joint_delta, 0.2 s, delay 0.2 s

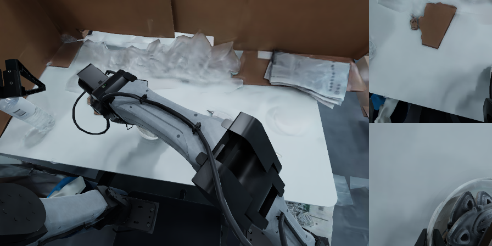R joints 62 133 121 -56 10 56, 277 237 99, 33 25 -91, 11 -97 -22, 6. L joints 52 80 101 -88 17 33, 206 417 301, 45 11 -89, 27 -96 2, 98. Camera 55 -1 556, 42 16 -89, 18 -98 -9

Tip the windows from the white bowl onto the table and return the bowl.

R421359268705336592494
